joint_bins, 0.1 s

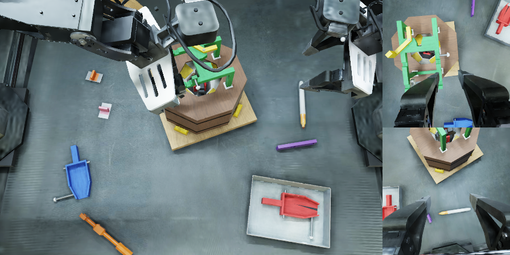R joints -11 -43 47 0 49 1, 43 -209 204, 10 57 -81, 99 -17 0, 62. L joints -3 2 2 10 60 -24, 5 20 228, 12 -43 -89, -96 -29 1, 29. Camera -247 -8 722, 33 1 -94, 0 -100 0

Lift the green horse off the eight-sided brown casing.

128 128 128 128 128 128 255 128 128 131 129 126 126 121
